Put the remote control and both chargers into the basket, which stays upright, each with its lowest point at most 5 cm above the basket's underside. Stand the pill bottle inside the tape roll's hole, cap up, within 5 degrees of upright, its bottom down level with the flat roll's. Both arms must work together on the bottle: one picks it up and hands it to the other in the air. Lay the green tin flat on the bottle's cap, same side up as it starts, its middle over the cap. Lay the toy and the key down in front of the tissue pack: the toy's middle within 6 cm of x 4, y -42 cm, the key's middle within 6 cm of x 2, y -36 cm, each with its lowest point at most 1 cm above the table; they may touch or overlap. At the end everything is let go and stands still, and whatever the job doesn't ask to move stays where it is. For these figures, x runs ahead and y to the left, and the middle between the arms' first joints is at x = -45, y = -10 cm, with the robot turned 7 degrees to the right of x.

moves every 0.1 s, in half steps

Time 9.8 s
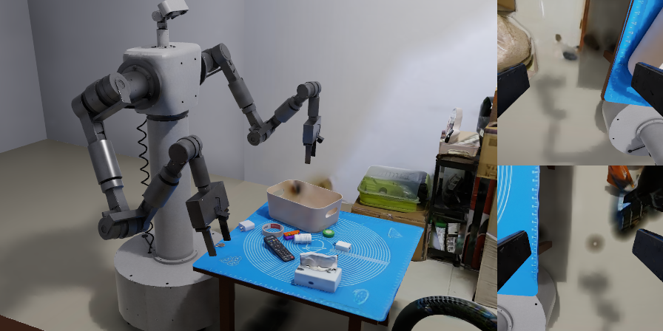C520 R477686593523597489460499408094e412670603 L572685789498600502466501406094e523657813

L502504482499502498500e500500494
L500512427495512498500e497498471
L499522361492522495500e497494448
L490528298486532492500e497490426
L470528252483540489500e493486410
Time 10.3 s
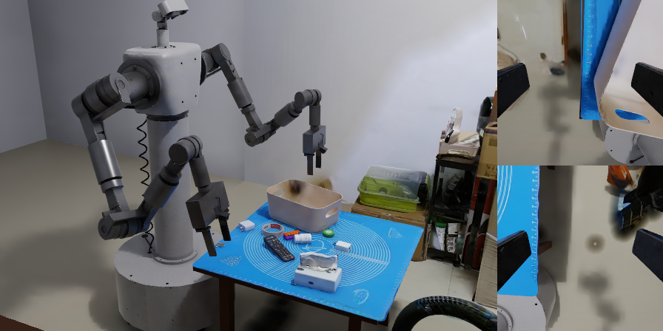C520 R477686593523597489460499408094e412670603 L573690757504600495450497413094e523655802

L441522222480542488500e488480397
L411514211478544487500e483474391
L385504216476544488500e478468393
L367496241476542488500e475466396
L361490275478538487500e473466408
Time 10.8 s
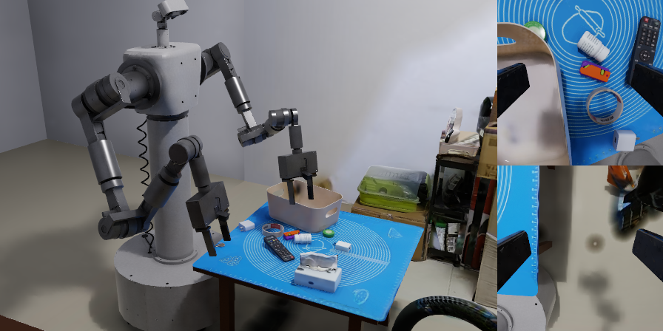C520 R477686593523597489460499408094e412670603 L548693687510596473421491439094e519648778

L370488319481532490500e474466422
L395486369486526492500e479472440
L434488423492516495500e486482463
L466494468497506499500e492494484
L486496491
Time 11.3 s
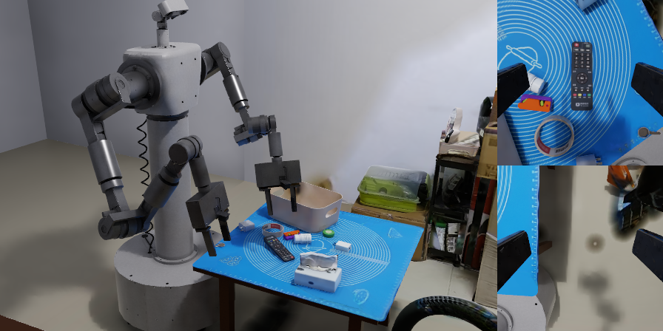C520 R477686593523597489460499408094e412670603 L531691664510592463413490452094e515643766

L490496495
L490496495
L490498495
L490498495
L495498498
L497498499
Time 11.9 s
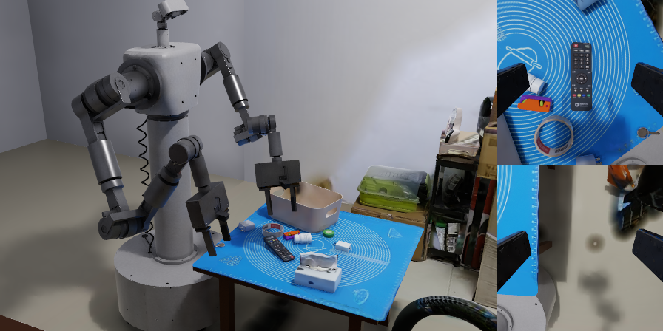C520 R477686593523597489460499408094e412670603 L531691664510592463413490452094e515643766

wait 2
L495550498e484522508
L484642498498504501500e451558523
L476662505e442564527
L482588509e469534514
L495520504
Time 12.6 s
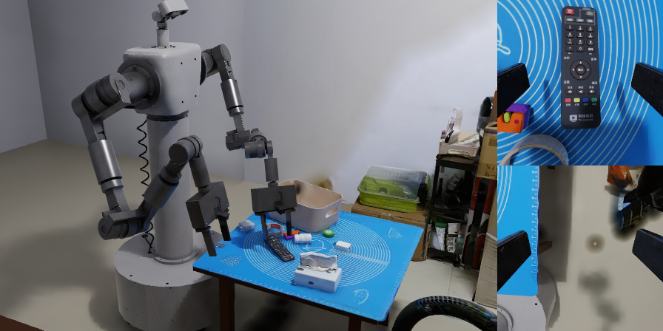C520 R477686593523597489460499408094e412670603 L527716664508592463412490454094e507652770

hold
hold
hold
hold
L499508498502502499478
L499516498502502499478
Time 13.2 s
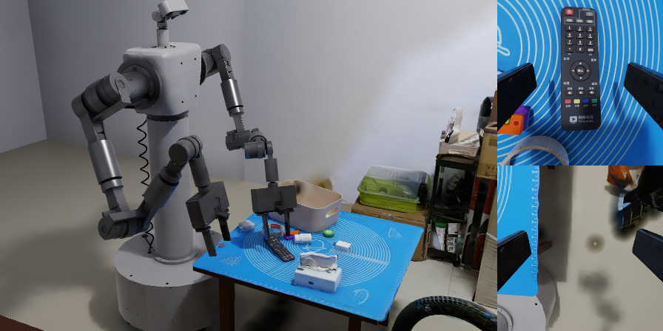C520 R477686593523597489460499408094e412670603 L527716664509592463412490454080e507652770

L499522498500500500492
L499526498e478512498
L497520499e478512498
L496522500
L497526499
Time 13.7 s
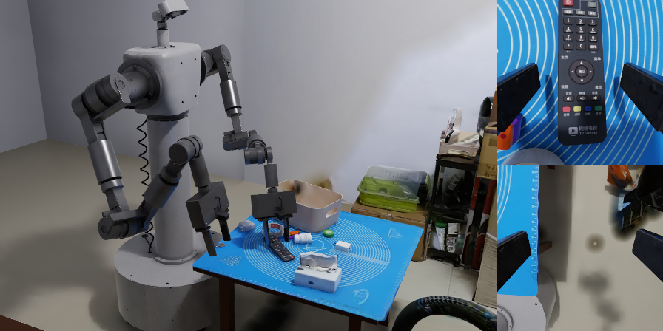C520 R477686593523597489460499408094e412670603 L527722663509592463412490454073e504654769

L499520498
L499514498500502500500
L499514498
L500510500500500500478
L500506500500500500478e486506497
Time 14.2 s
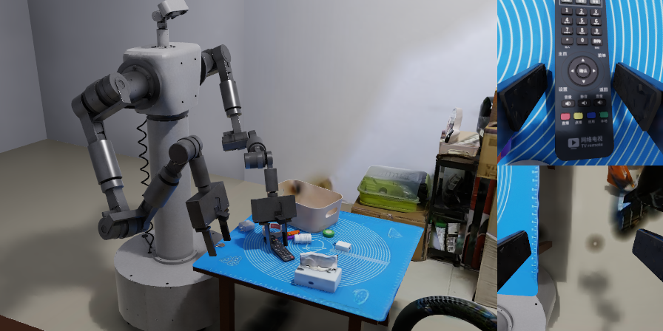C520 R477686593523597489460499408094e412670603 L527725663509592462411490455056e503654769

L500502500500500500460e488504496
L498502501500500500460
L498500501500500500460
L500500500500500500460
L500500500500500500460
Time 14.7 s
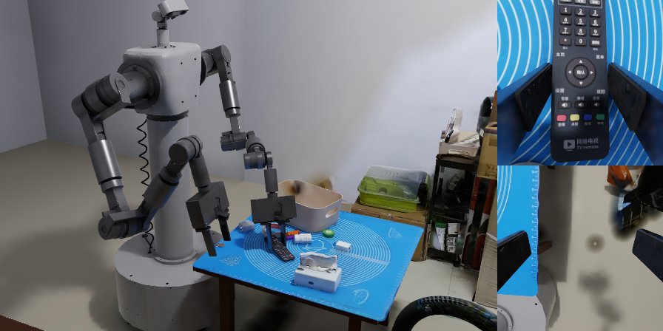C520 R477686593523597489460499408094e412670603 L527725663509592462411490455047e502655769

L504476505
L507452508
L523438532503496497490
L537430556507490495490
L545436571510488494490
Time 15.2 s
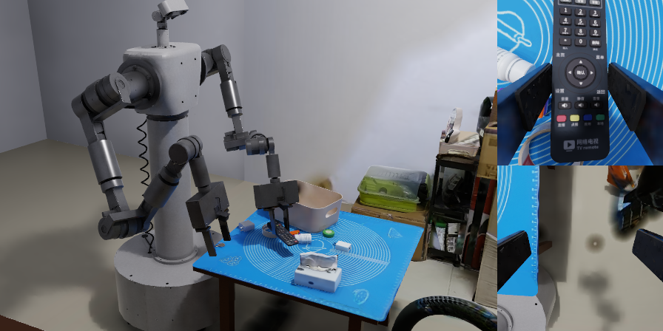C520 R477686593523597489460499408094e412670603 L532712671512593466413493451047e506655772

L547440572510490494490
L549440575508490493490
L549438575508488493490
L547440576509488495490
L548440574509488495490
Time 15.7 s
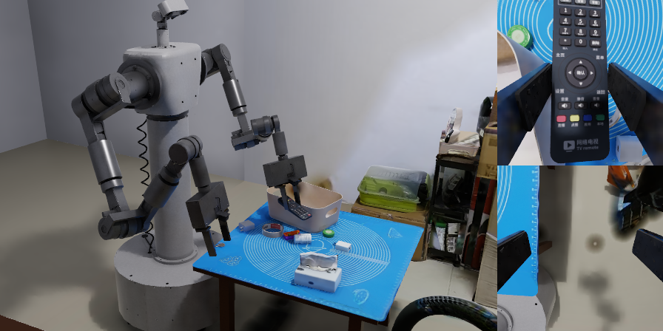C520 R477686593523597489460499408094e412670603 L544696691520595476418503442047e513653779

L549440575510488494490
L549438575510488492490
L548438574508488493490
L547440576509488495490
L549440575509488495490e545472523
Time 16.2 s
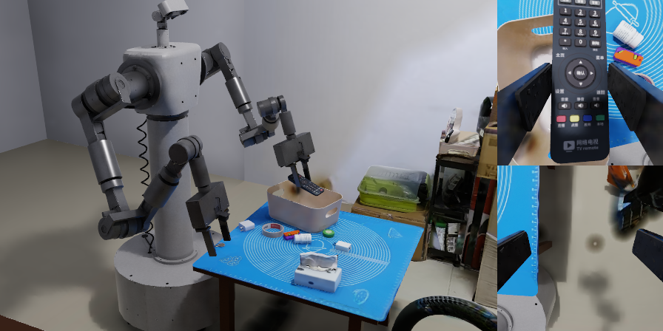C520 R477686593523597489460499408094e412670603 L556680711528595487426512434047e522649783

L548438574508488493490e545470523
L538450558507492495490
L527464543505494496490
L515482522
L505496507
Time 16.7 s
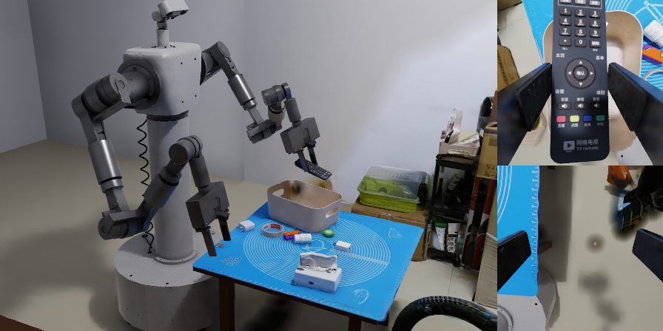C520 R477686593523597489460499408094e412670603 L563671722532595493431518430047e528645787

hold
hold
L504524499499498503490e489514504
L513588499495498504490e456554519
L520658512495498504490e416592539
L516700535501496502490e391604551
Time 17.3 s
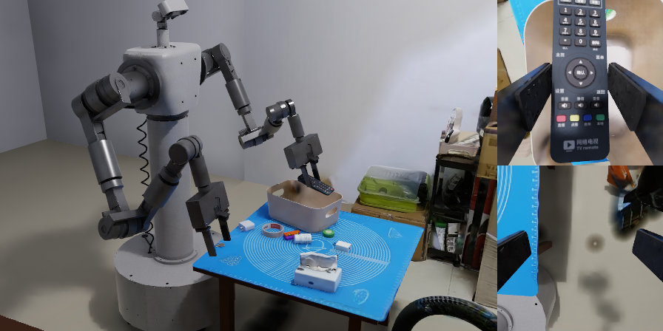C520 R477686593523597489460499408094e412670603 L567692724531595490431515429047e518656791

L505690552504498499490e393588550
L494630545506502498490e422558537
L493554522e465522516
L500510504
hold
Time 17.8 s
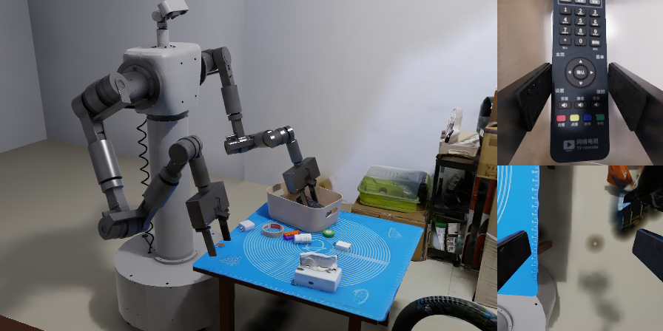C520 R477686593523597489460499408094e412670603 L567715731531595494431518430047e504667798

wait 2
L497508499
L497516499
L497522499
L500526500
L500522500e511498517
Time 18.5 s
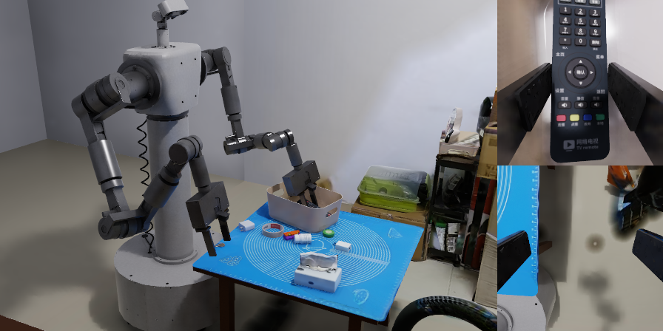C520 R477686593523597489460499408094e412670603 L567719730532595493431518430047e504668799

L501518502e515498518
L501510504500498500514
L501502502498498501514
L500500500500500500510
hold
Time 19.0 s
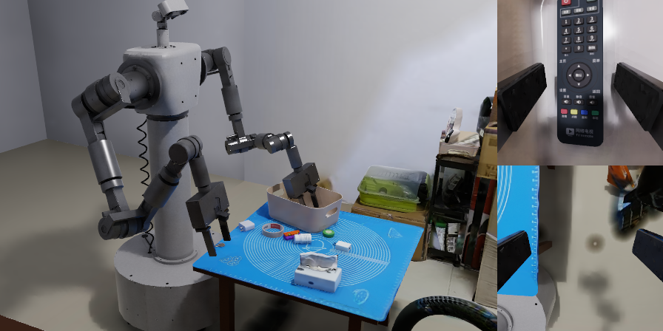C520 R477686593523597489460499408094e412670603 L567721731532595493431518429061e505667801

hold
hold
L498476494
L496454489
L508438460488496502500
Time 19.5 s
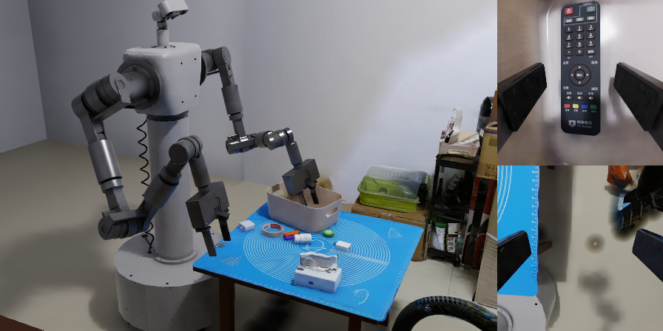C520 R477686593523597489460499408094e412670603 L567715729531595492432517429061e507666799

L518432437476492505500e530476478
L525432422470490505500e534472478
L531436419470490505500
L533438419468490506500
L529438416468490506500
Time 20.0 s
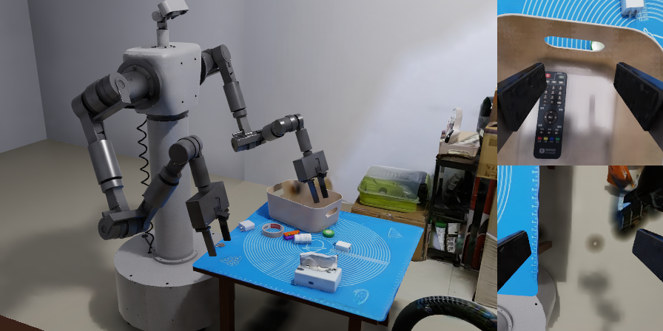C520 R477686593523597489460499408094e412670603 L574698709528591469438493422061e513660791

L528440416470490505500e529472480
L528440416470490505500e535470486
L525452437476492505500
L519464454482494503500
L508480476492496501500
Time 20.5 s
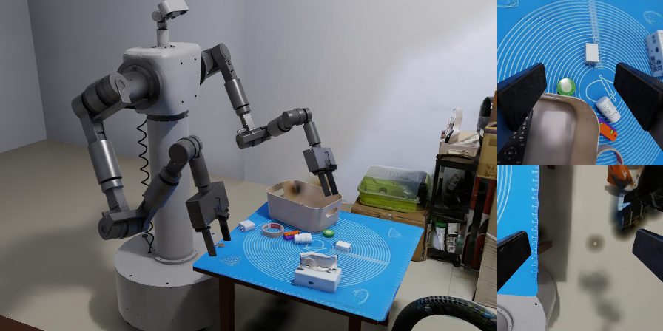C520 R477686593523597489460499408094e412670603 L580687693528584453445474421061e517655787

L502494493e514492508
Le515494511
hold
hold
hold
L500506494e503498501
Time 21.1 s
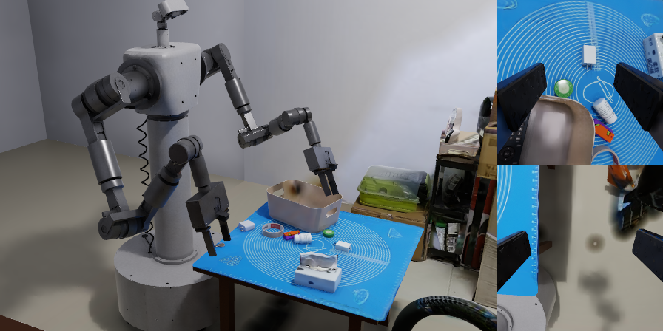C520 R477686593523597489460499408094e412670603 L580686691528583452446473421061e519653787

L499516475498504501500e507492495
L501528452e513482484
L501542437501504502500e518474476
L503552430501506502500e522466468
L507558431e522462468
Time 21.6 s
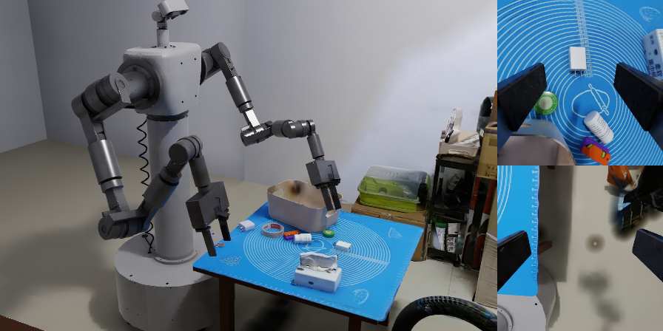C520 R477686593523597489460499408094e412670603 L581697677525584451443472423061e522648782

L513564439501502502500e521458466
L520562452e521456466
L527556466499498498500e520458469
L533548481499496498500e516462475
L535538491501494497500e512466476
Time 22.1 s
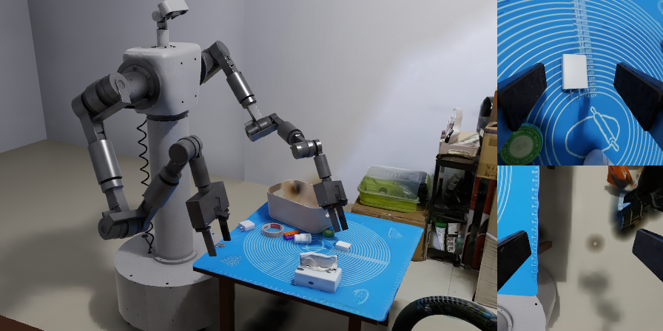C520 R477686593523597489460499408094e412670603 L587713668526584452444472422061e527638775

L530526495e510472481
L518514497499498498500e505484492
L509502501e503496501
hold
hold
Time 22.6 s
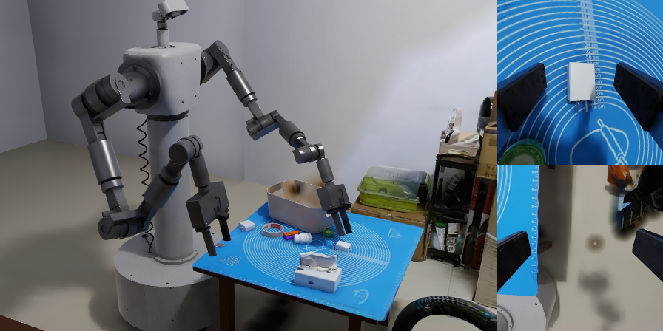C520 R477686593523597489460499408094e412670603 L590715667527583452445473421061e528634772

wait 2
L499506498
L499514496
L497522493500498500500
L496524491
L498514494
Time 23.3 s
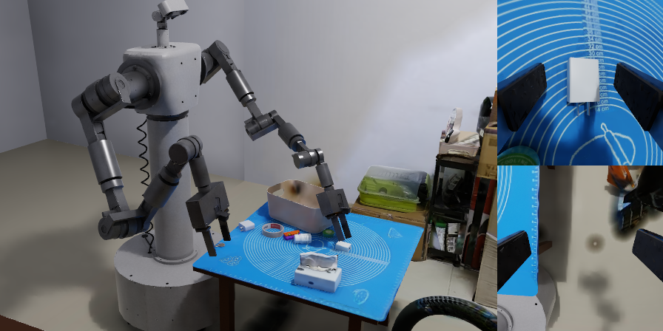C520 R477686593523597489460499408094e412670603 L589720667528584452446472420061e526633769

L498514494499498498500
L497522493
L497520493
L498514494
L499510496500500500479
